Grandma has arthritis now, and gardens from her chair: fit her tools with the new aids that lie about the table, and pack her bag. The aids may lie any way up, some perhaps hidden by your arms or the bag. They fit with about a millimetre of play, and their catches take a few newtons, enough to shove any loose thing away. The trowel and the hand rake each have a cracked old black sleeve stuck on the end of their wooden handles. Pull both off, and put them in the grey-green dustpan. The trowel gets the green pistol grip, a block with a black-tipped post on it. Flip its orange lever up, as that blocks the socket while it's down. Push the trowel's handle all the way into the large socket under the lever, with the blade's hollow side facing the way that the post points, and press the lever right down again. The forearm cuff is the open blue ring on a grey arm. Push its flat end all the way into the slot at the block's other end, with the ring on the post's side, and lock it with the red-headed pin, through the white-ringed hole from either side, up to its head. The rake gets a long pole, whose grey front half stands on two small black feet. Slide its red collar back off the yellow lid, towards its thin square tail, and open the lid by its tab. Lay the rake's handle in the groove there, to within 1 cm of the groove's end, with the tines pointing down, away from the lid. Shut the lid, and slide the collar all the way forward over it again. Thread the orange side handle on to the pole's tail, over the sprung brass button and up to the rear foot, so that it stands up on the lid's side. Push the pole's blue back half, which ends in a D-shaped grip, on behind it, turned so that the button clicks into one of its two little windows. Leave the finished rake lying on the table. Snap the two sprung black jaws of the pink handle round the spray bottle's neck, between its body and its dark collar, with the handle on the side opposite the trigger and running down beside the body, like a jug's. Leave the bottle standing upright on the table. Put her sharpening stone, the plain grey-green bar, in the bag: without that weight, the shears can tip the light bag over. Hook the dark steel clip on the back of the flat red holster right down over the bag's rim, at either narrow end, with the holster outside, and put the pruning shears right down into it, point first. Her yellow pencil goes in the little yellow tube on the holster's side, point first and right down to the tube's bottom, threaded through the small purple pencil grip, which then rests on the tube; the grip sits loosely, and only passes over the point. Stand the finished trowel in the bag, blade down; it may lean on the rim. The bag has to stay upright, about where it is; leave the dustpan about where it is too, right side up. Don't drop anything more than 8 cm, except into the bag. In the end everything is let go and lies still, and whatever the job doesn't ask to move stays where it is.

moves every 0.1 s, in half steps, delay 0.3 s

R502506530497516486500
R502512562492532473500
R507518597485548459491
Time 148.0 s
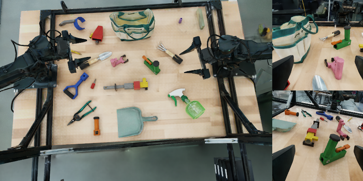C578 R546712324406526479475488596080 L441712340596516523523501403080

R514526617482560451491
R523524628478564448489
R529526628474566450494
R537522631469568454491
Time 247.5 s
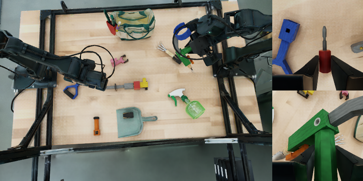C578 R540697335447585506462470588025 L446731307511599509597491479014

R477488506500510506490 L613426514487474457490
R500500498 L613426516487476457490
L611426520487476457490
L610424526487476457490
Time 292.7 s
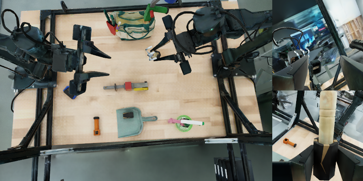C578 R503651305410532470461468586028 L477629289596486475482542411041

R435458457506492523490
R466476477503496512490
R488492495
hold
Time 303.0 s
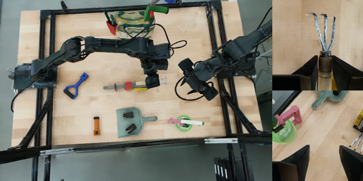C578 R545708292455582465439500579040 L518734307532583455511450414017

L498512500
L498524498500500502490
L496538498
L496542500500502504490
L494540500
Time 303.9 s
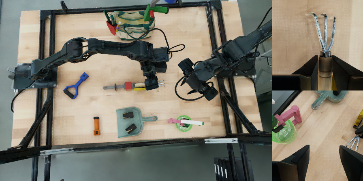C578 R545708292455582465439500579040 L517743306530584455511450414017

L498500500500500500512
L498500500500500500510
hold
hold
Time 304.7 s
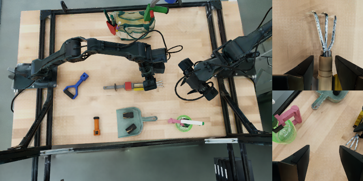C578 R545708292455582465439500579040 L515745306530584455511450414027

hold
L495488508
L491476513
L474450524504500498500
L460428531506500498500
R474514498506512496493 L427438511521500491500
R446528496513526491493 L401458487535500484500
R412540494521540487482 L386486474542498477500
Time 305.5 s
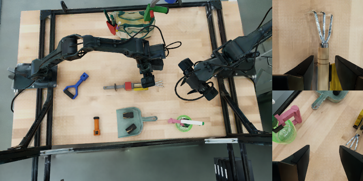C578 R545708292455582465439500579040 L512738309531584456510451414027

R394548494527546486486 L385492476540496475500
R388552496529546490480 L383502482534492470506
R388550498531546492487 L381510483530490468506
R406542501526538496484 L385522484525488466506
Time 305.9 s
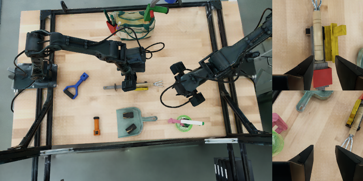C578 R532714291456588483455495589025 L492729307541588475504471404027

R422534502522530498490 L387528486523488464500
R458518501512514499500 L407534489516490469500
R484504501504506500500 L424534493510490475500
L462518497503494486500
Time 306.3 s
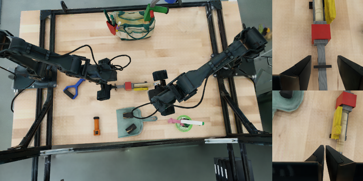C578 R511725290460591513481478596001 L469732303561579496505490401034

L488506499
hold
hold
hold
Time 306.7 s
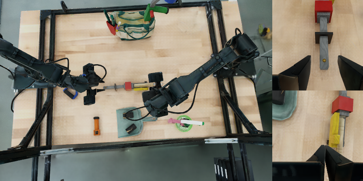C578 R507727291461590518485474595000 L457736302572569504509496401034

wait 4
R492524503 L518514501
R481544509 L534530500502500498500
R487536509 L540534503
R496512502 L534532502
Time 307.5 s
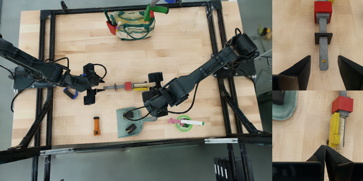C578 R507727291461590518486474596000 L458737302572569504509496401034

L526524502
L518518501
R492522505 L510510501500500500466
R481544509 L502504500500500500466
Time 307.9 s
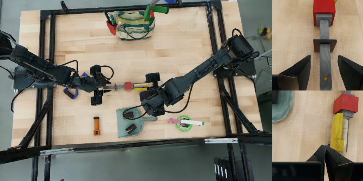C578 R505732292461590519485474595000 L464743302573568505509497400034

R485534507 L500500500500500500478
R496512504 L500500500500500502487
L500500500500500500487
L500500500500500500487
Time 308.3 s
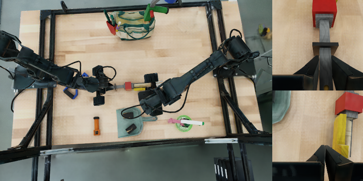C578 R503737293461590519486474596000 L466744302573568504509497400014

hold
hold
hold
hold
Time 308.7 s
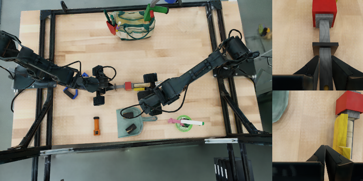C578 R503738293461590519485474595000 L466744302573568504509497400014

R499496510
R499490520
R498482532
R497480540
R499488546
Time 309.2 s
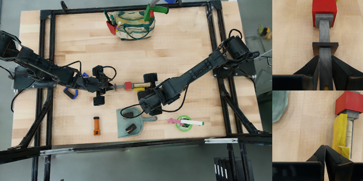C578 R503737295461590518486474596000 L466744302573568504509497400014

R497496548
R497510544
R497520542
R498524530
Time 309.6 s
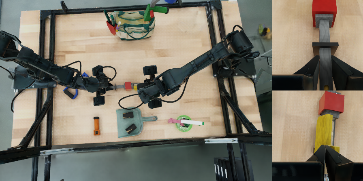C578 R502734302461590518486474596000 L466744302573568504509497400014

R499524520
R499520510
R499516508
R500508504
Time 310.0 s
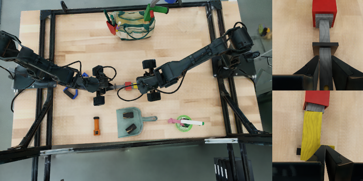C578 R501738310461590518485474596000 L466744302573568504509497400014

R500504502
R502504502
R502504500
R502504500
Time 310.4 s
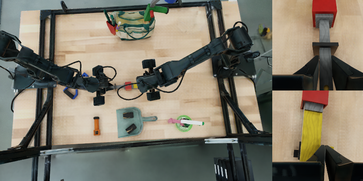C578 R501739310460590518486475596000 L466744302573568504509497400014

R502504502
R502504502
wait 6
R508488497
R514474495
R489470487488502505519
R461470479475504510519
R435482477469506516536
R427496479467506516524
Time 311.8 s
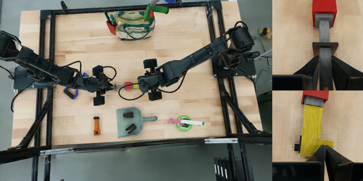C578 R503737310461591517486476596003 L466744302573569504509497400014

R433500481471506514528
R443498486477504512516
R469496492487502507509
R488494495496500504500
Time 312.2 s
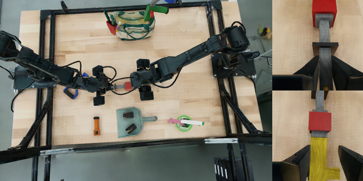C578 R490736306454589499491497600044 L466744302573569504509497400014

R498494498
R498496500
hold
R498496498
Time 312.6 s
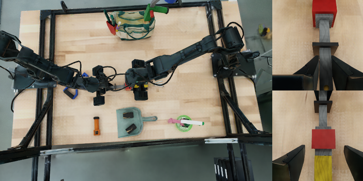C578 R486736305452587495492502600053 L466744302573569504509497400014

hold
R498496500
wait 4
R486522499
R472542498
R472542498
R480530499
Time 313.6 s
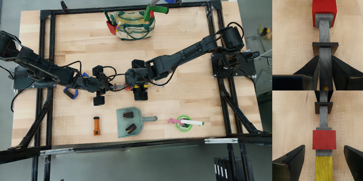C578 R485737305451587495492502600053 L466744302573569504509497400014

R490516497500500500460
R494504498500500500460
R498498498498500502460
R500500500498500500464
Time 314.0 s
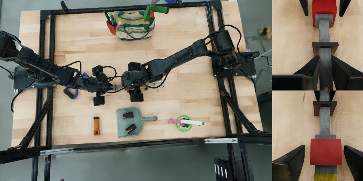C578 R481744304451587495493501600041 L466744302573569504509497400014

R500500500500500500464
R498498500500500500464
R506500500
R514500501
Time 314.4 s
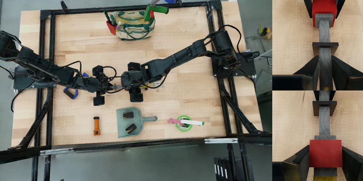C578 R481744305451587495493501600036 L466744302573569504509497400014

R522500502
R526500502
R528500502
R528502502
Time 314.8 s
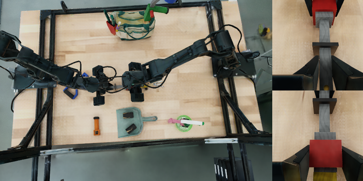C578 R483744305451587495492502600036 L466744302573569504509497400014

R528502502
R528500502
R524500502
R520502499
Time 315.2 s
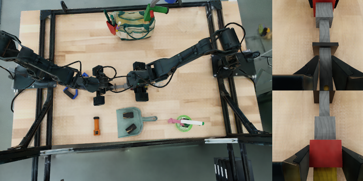C578 R488744305451587495492502600036 L466744302573569504509497400014

R510500501
R504502500
hold
hold
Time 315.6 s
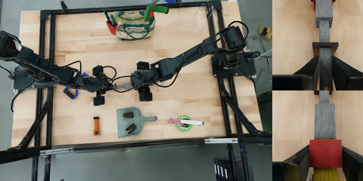C578 R492744305451587495492502600036 L466744302573568504509496400014

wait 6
R502500502500498500518 L500500500500500500518
R502500500500500500518 L500500500500500500518
R502502502502500500516 L498502500500500500515
hold
hold
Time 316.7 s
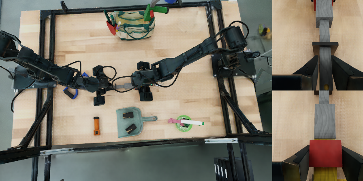C578 R492744305451587495492502600043 L466744302573569504509497400022

hold
hold
hold
hold
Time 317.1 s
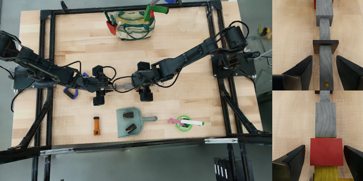C578 R493744305451587495492502600052 L466745302573569504509497400030

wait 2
R512478501 L488488499
R524460502 L474476498
R510450501 L457452485486496505500
R492452499 L444436474471492508500
R448476496498500500495 L460444447440480520506
R414500494498500500495 L481460428420470530506
R438510496 L492474421413462540507
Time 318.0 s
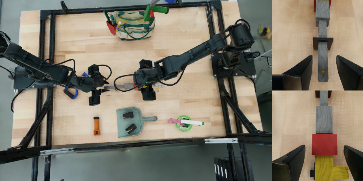C578 R495736305451587495492501600052 L460738301572570502511492401030

R480504499 L490484423417458544500
L487494425422456553506
L486496423424456559505
L484500423431456565507
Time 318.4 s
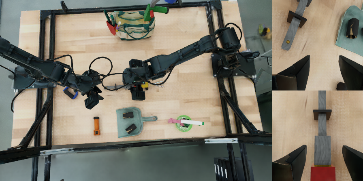C578 R483735305451587494492502600048 L456730288557579478539450422038

L482504422437456570500
L479514424442456576506
L479520426446456580500
L482524439459464569500
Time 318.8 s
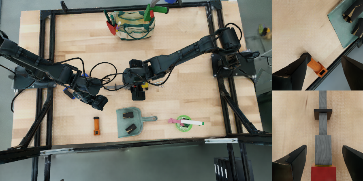C578 R483736305451587494492502600048 L453731273532581451584452475046

L484524449470470560500
L492514471484486531500
L497504490493496512500
hold
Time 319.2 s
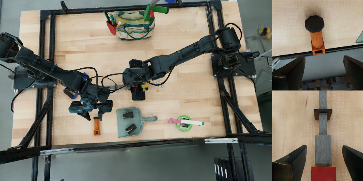C578 R483736305451587494492502600048 L449737261510574434599495510050

hold
hold
hold
R490524497 L501510486
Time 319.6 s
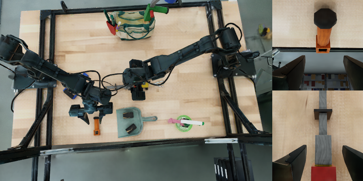C578 R483736305451587494492502600048 L448737259508573432599501512050

R476546494 L504522474
R476546496 L505534464
R480532497 L505542458
R488516499 L503540460
R496504500 L502534466
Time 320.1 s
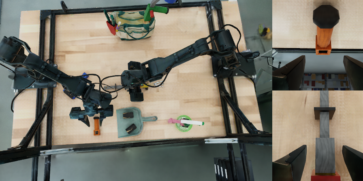C578 R480743304451587495492502600048 L449741255507573432599501512050

L504522478
L503512486
R500500500502500500460 L502506494500498500460
R500500500502500500460 L500502498500498500460
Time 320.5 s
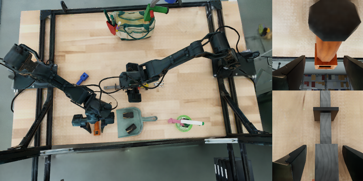C578 R479745304451587495493502600048 L449747249507573432599501512050

R498498500500500500464 L500502502500500500462
R500500500500500500474 L500500502500500500475
R500500500500500500474 L498500502500500500475
R500500500500500500474 L498500500500500500475
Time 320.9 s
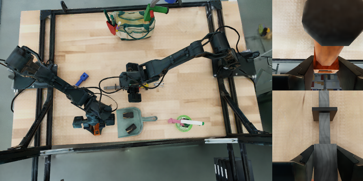C578 R479744304451587495493502600026 L450748247508573432599501513026

L498478502
L498456502
L500430500
L498414500
L498442500
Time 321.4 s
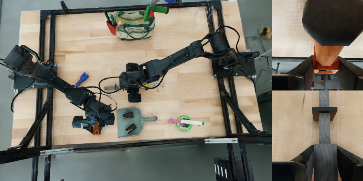C578 R479744304451587495493502600026 L449745248508573432599501513026

L500478500
hold
hold
L502470502502500496490
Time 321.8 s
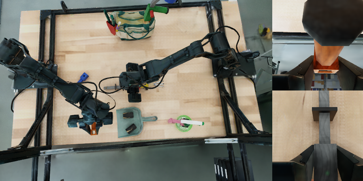C578 R479744304451587495493502600026 L449734248508573432599501513026

L502438506502502494490
L507442537517516463490
L511464567531528436490
L512496585543534427490
L510512587549536429490
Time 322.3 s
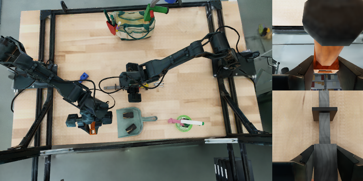C578 R479744304451587495493502600026 L449725250511574434599493509026

L506520585553538434490
L506520587557538436490
L504526586562538440490
L502532586568538447490
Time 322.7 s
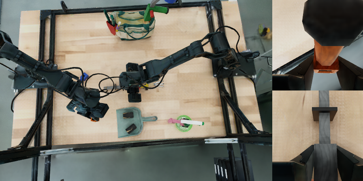C578 R479744304451587495493502600026 L452725267535581453581449473026

L500536584572538453490
L498542584573538457490
L494554584579536464490
L492562582581534468490
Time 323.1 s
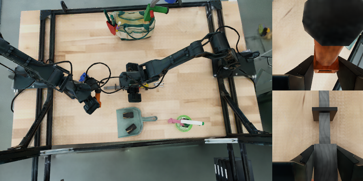C578 R479744304451587495493502600026 L452729281553580473551444434026

L491558570572528477490
L492554558559522484490
L496528530531510492490
L497508510510502497490
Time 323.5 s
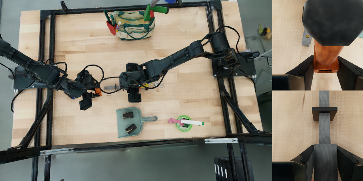C578 R479744304451587495493502600026 L450741297570572500515485402026

hold
hold
hold
hold
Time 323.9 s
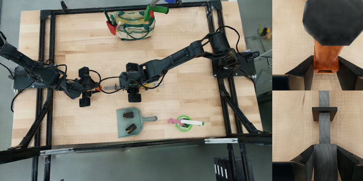C578 R479744304451587495493502600026 L449745301572569506510498401026

L508502501
L514502499
L516500499
L516500501
L522500502500500498490
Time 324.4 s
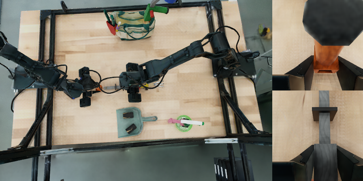C578 R479744304451587495493502600026 L450745301572569506510498401026

L526500502
L534498502
L540498503
L542498503
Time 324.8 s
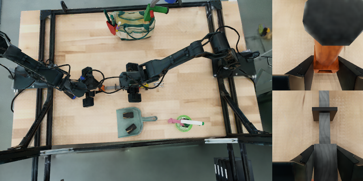C578 R479744304451587495493502600026 L454745301573569506510498401026

L542498503
L538498503
L534498502
L524500502
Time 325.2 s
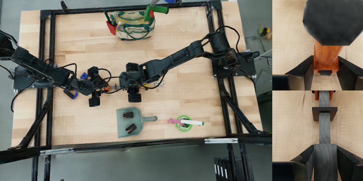C578 R479744304451587495492502600026 L462745302572569506510498401026

L516498501
L508498501
L504498500
L504498500
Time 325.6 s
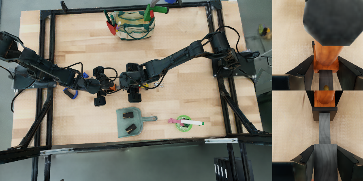C578 R479745304452587495492502600026 L467745302572569506510498401026

L504498500
L504498500
L504498500
L504496500
L504498500
L504498500
L504498500
hold
L504498500
L504496500
L504496500
L504496500
L504496500500500498516
L502498500500500500516
L504498500500500500514
hold
